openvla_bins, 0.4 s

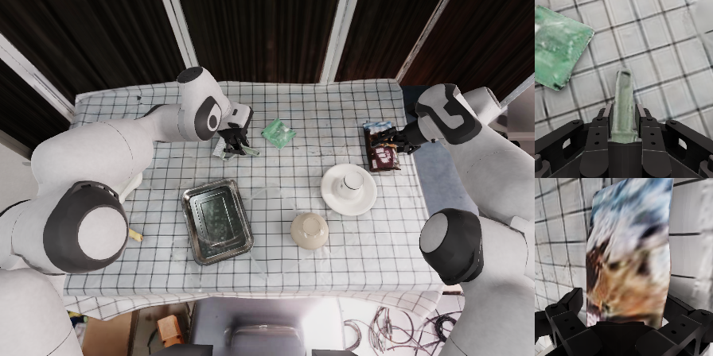R 387 -98 978, -54 31 78, 84 26 47, 85. L -80 -103 968, 33 45 83, -29 89 -36, 25. Camera 885, -1 -40 -92

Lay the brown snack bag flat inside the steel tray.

124 132 137 126 172 110 255 128 121 112 128 128 128 0
